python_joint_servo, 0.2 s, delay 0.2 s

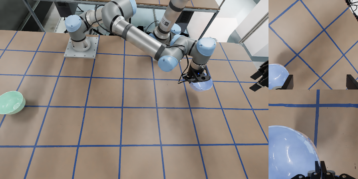R joints 142 -33 35 -102 -81 48, 426 436 157, -2 24 -97, 6 -97 -24, 4. L joints -58 -102 -66 -97 76 -18, 607 520 424, 18 -16 -97, 73 -64 24, 87. Camera 861 7 820, -48 8 -87, 2 100 8
right.servo_j([2.473, -0.580, 0.612, -1.787, -1.417, 0.846])
right.gripper.move(0.004)
left.servo_j([-1.010, -1.778, -1.157, -1.694, 1.334, -0.311])
left.gripper.move(0.087)

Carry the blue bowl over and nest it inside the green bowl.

right.servo_j([2.473, -0.584, 0.604, -1.777, -1.418, 0.847])
right.gripper.move(0.000)
